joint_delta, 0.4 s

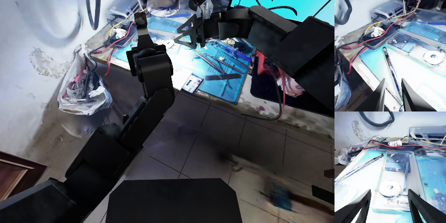R joints -63 20 60 -44 -54 57 13, 712 -26 59, 22 91 -34, 97 -24 -3, 56. L joints 25 0 -39 101 -24 49 -75, 607 89 67, 87 25 -43, 27 -96 -1, 24. Torso joints 180. Base. Camera 219 23 374, 51 -1 -86, -2 -100 0

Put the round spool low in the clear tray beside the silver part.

R501526496477481508515500 L500500500500500500500501 B500500500
